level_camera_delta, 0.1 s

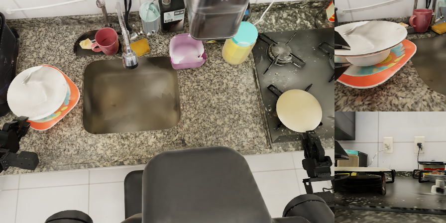R 488 890 207, -11 -1 99, 0 100 1, 21. L -478 847 243, 16 58 80, -11 82 -57, 18. Camera 957, 0 95 31, 100 0 0

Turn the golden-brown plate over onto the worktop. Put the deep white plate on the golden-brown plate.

R494502519499499500499 L504509516500500500501
